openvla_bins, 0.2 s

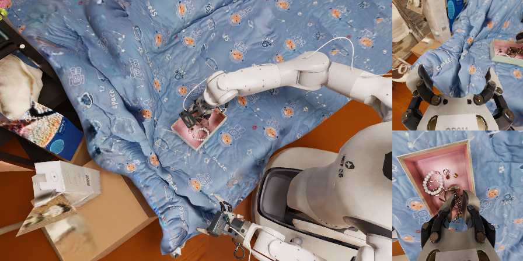R 2 -67 1207, -37 34 87, -56 -82 9, 14. L 25 282 1014, -85 -36 39, 47 -85 23, 126. Camera 1236, 0 -26 -97

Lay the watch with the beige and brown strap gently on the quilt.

129 124 131 127 134 136 36 128 128 128 128 128 128 255
